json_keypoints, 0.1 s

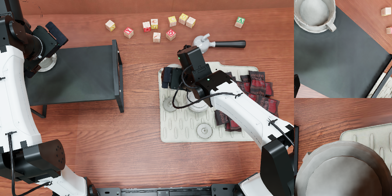R 382 -51 133, 49 29 -83, 1 -95 -33, 93. L 395 320 302, 40 -3 -92, 60 -75 29, 100. Camera 25 36 895, 35 2 -94, -3 -100 -3
{"right": {"points": [324.0, -85.1, 232.0, 382.0, 2.6, 151.3, 382.6, -103.9, 114.6]}, "left": {"points": [347.1, 323.0, 412.3, 431.2, 274.8, 319.5, 359.3, 364.4, 285.3]}}

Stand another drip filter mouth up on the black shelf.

{"right": {"points": [297.1, -100.3, 253.5, 356.5, -13.8, 185.1, 358.1, -74.6, 147.2]}, "left": {"points": [329.8, 304.9, 425.7, 412.6, 233.9, 347.6, 345.8, 317.4, 293.1]}}
